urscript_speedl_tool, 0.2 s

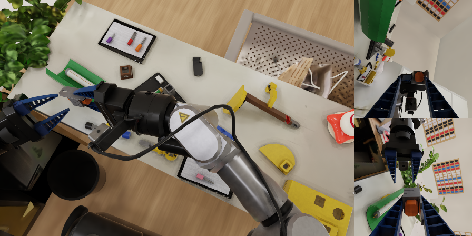R -218 573 221, -91 31 27, -20 -91 36, 29. L -286 607 216, 88 -5 48, -30 -83 47, 43. Camera 758, 0 96 29, 100 0 0

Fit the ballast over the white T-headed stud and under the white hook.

speedl(in_tool([0.007, 0.020, -0.063, -0.68, 0.03, 1.46]), a=5) # right
rq_move(255) # right
speedl(in_tool([-0.127, 0.028, 0.096, -0.08, -0.22, 1.32]), a=5) # left
rq_move(145) # left
